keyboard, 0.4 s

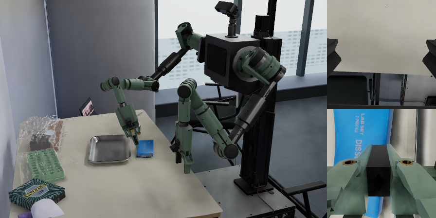R -140 813 1731, 34 89 -31, -94 32 -13, 0. L 79 748 1338, -1 100 1, -34 -1 94, 75. Camera 858, 0 34 94, 100 0 0

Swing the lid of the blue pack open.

R> f5 w4 L> a2 r2 s1 x38
